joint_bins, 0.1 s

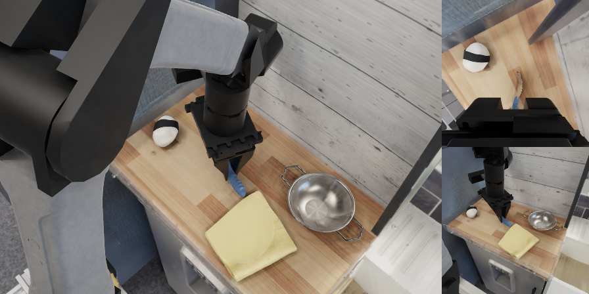R joints 14 106 64 -44 -7 -52, 301 58 20, 4 13 -99, 91 -41 -2, 10. Camera 40 -184 598, 41 41 -82, 71 -71 0

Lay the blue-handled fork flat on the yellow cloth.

127 116 125 125 132 126 0
